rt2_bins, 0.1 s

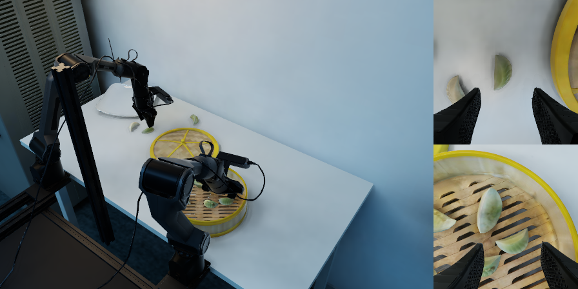R 239 -238 86, 48 11 -87, 23 -97 0, 57. L 395 237 62, 6 -1 -100, -27 -96 -1, 53. Camera -473 -721 978, 63 45 -63, 58 -81 0

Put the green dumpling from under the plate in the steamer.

0 128 128 129 128 127 128 109 128 128 128 128 128 128 116
